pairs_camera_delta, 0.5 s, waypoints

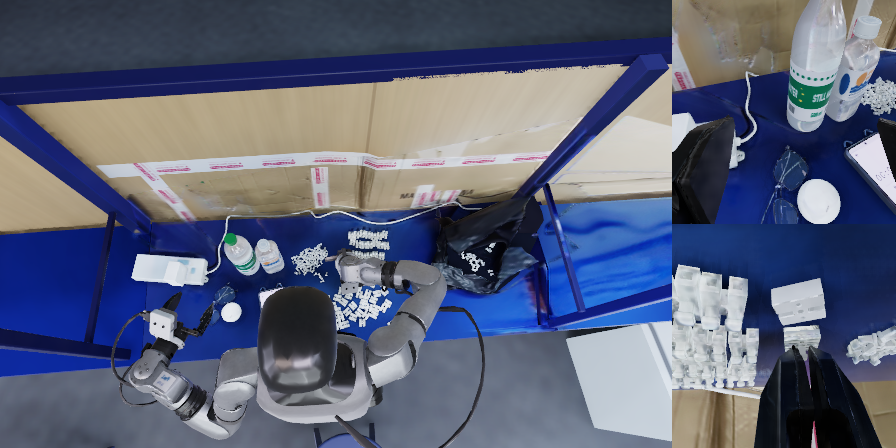R 15 92 1058, -15 -13 98, -98 15 -13, 4. L -331 182 844, 30 -72 63, 95 26 -16, 80. Camera 1026, 0 -40 -91

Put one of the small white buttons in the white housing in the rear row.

R: position x=-1 y=+1 z=-1 rotation rx=+0.0 ry=-0.4 rz=+0.3 grip=+15 | L: position x=+0 y=+0 z=+0
